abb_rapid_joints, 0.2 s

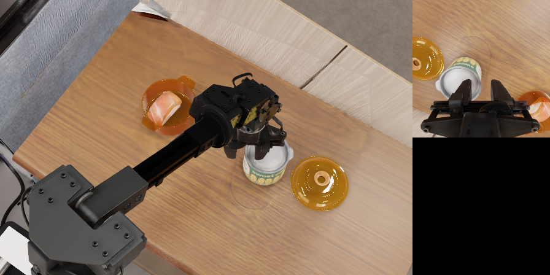R joints -7 17 6 0 65 -40, 356 -39 77, 1 -1 -100, -54 84 -1, 27. Camera 65 -177 845, 33 23 -92, 58 -81 0
MoveAbsJ [-7.1,17.1,5.7,0.4,65.1,-40.2], vmax, fine, tool0;
g_MoveTo 26.5;

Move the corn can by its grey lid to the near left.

MoveAbsJ [-7.2,19.1,4.3,0.2,63.3,-40.1], vmax, fine, tool0;
g_MoveTo 26.2;
